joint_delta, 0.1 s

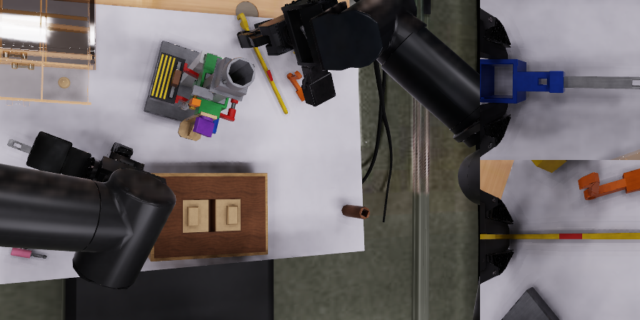R joints 89 -161 -71 -60 64 -51 19, 576 -91 41, 26 14 -96, -47 88 0, 6. L joints -104 40 -128 -139 -138 -69 23, 289 187 37, 3 10 -99, 93 -37 -1, 50. Camera 292 202 876, 4 -30 -95, -1 -95 30

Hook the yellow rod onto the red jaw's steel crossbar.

R489505497491490491508494 L500500500500500500500458
